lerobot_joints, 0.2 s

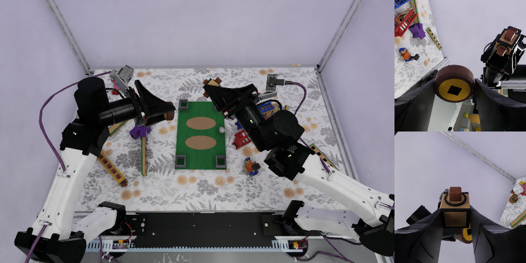R joints 52 60 58 20 18 56, 248 -20 448, 80 53 28, 47 -27 -84, 31. L joints -12 60 71 -26 49 -60, 232 101 379, 47 -86 -18, -21 -31 93, 51. Camera -169 11 944, 51 1 -86, 1 -100 -1
{"right_j1.pos": 52.2, "right_j2.pos": 60.1, "right_j3.pos": 57.7, "right_j4.pos": 19.8, "right_j5.pos": 18.0, "right_j6.pos": 55.9, "right_grip.pos": 34, "left_j1.pos": -12.1, "left_j2.pos": 60.3, "left_j3.pos": 70.9, "left_j4.pos": -25.9, "left_j5.pos": 49.0, "left_j6.pos": -59.9, "left_grip.pos": 56}

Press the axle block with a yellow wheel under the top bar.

{"right_j1.pos": 53.2, "right_j2.pos": 61.0, "right_j3.pos": 57.3, "right_j4.pos": 18.1, "right_j5.pos": 20.8, "right_j6.pos": 60.2, "right_grip.pos": 0, "left_j1.pos": -16.6, "left_j2.pos": 53.7, "left_j3.pos": 62.0, "left_j4.pos": -8.0, "left_j5.pos": 37.2, "left_j6.pos": -60.2, "left_grip.pos": 12}
